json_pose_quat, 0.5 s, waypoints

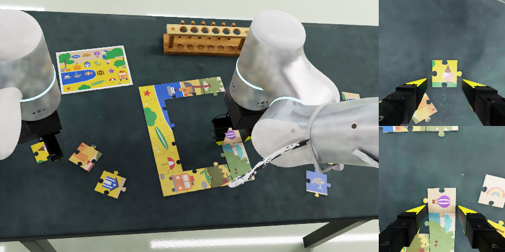R 570 -59 18, 0 0 -100, 17 -99 0, 63. L 554 376 24, 0 0 -100, 91 41 0, 64. Camera 145 206 850, 48 -16 -86, -7 -99 15
{"right": {"position": [0.570, -0.059, 0.018], "rotation": [0.001, -0.997, -0.083, 0.001], "gripper": 0.063}, "left": {"position": [0.554, 0.376, 0.024], "rotation": [0.003, 0.545, 0.838, 0.000], "gripper": 0.064}}

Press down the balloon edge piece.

{"right": {"position": [0.577, -0.057, 0.019], "rotation": [-0.003, -0.997, -0.083, 0.003], "gripper": 0.022}}
